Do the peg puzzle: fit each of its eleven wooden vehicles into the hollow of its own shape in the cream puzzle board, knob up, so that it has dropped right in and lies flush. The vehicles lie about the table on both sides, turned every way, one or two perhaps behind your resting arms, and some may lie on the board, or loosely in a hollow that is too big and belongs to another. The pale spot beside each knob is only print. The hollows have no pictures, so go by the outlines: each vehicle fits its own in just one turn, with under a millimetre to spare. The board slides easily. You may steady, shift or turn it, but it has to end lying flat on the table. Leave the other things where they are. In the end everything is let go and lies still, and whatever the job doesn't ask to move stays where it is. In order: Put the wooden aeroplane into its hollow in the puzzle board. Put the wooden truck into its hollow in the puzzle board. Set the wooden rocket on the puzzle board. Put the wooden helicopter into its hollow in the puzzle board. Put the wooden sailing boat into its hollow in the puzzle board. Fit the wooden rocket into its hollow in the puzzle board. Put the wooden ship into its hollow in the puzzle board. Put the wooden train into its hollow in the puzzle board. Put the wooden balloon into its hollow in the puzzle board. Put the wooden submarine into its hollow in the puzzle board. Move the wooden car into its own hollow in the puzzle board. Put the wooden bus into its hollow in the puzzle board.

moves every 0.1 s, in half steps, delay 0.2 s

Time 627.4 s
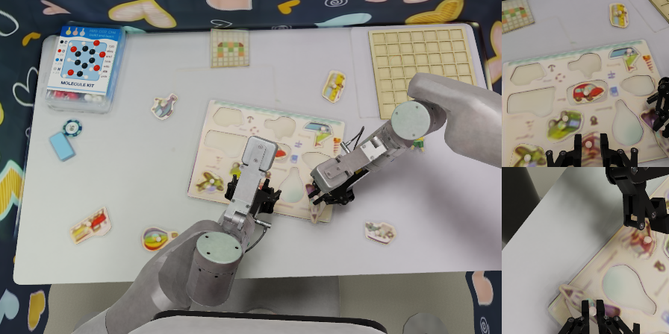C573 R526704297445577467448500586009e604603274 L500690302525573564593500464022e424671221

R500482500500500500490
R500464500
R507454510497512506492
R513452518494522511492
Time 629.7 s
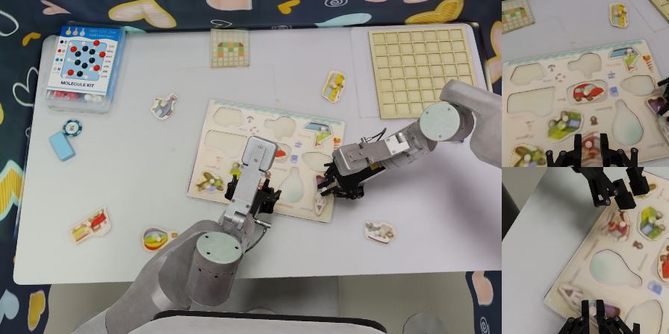C573 R530703301434571475466501594009e609605269 L500690302525573564593500464022e424671221

R503506500
R504502501
R506502500
R506504500
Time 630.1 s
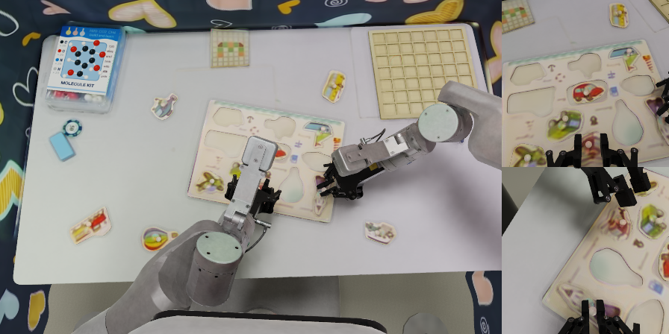C573 R530704301433571475466500594009e609605269 L500690302525573564593500464022e424671221

R506506500
R504508499
R503508497
R503508497
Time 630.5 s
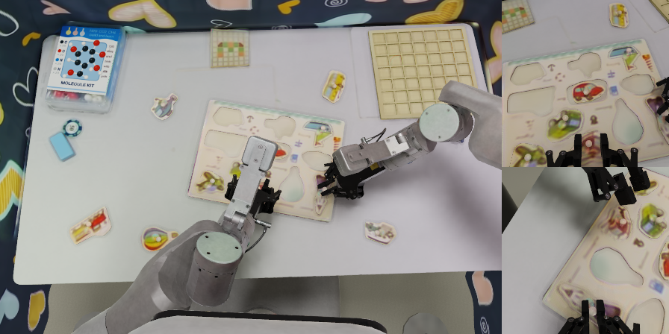C573 R531704301433570476466500594009e609605269 L500690302525573564593500464022e424671221

R504510496
R504508496
R504508496
R504508496
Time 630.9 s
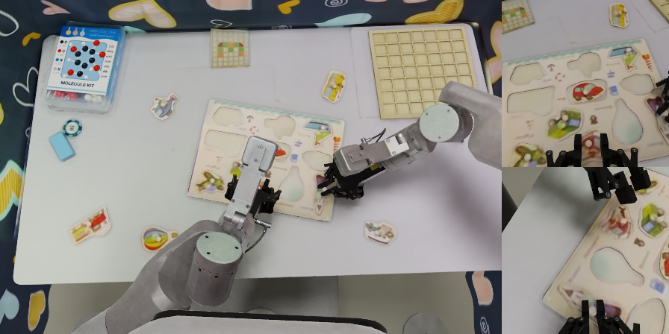C573 R531705301433570476466500594009e609606269 L500690302525573564593500464022e424671221

R504508496
R504508496
R504508496
R504508496
R504508496
R501504499
R500498500
R501500499
hold
R504502499
R504504499
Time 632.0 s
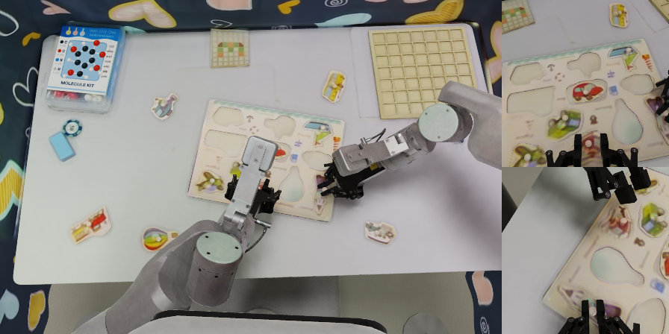C573 R531705301433570475466500594009e609606269 L500690302525573564593500464022e424671221

R506508497
R507510496
R506510494
R504510496
R506508497
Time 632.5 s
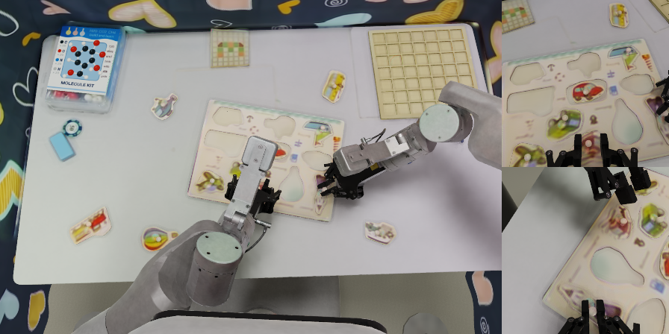C573 R531705301433570475465500594009e609606269 L500690302525573564593500464022e424671221

R507508496
R507508496
R506508497
R506508497
R507508496
R503504497
R500498500
R503498500
R504498499
R503500497
R503500497
